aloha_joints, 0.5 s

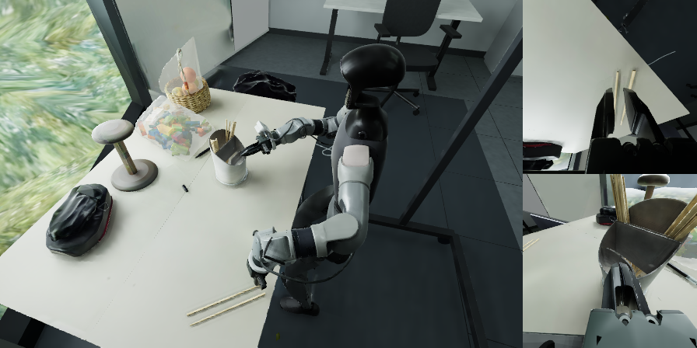R joints -25 -27 28 -19 35 31 -4, 346 1 118, 76 60 -23, 62 -78 0, 0. L joints 6 88 1 18 46 -61 -44, 174 378 39, 10 12 -99, -64 77 3, 14. Camera 77 655 757, 21 -66 -72, -95 -30 0
[0.096, 1.542, 0.010, 0.320, 0.799, -1.057, -0.768, 0.16, -0.433, -0.477, 0.494, -0.332, 0.620, 0.547, -0.064, 0.00]

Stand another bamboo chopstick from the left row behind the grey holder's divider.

[0.098, 1.526, 0.005, 0.322, 0.814, -1.038, -0.770, 0.17, -0.429, -0.478, 0.494, -0.328, 0.627, 0.566, -0.070, 0.00]
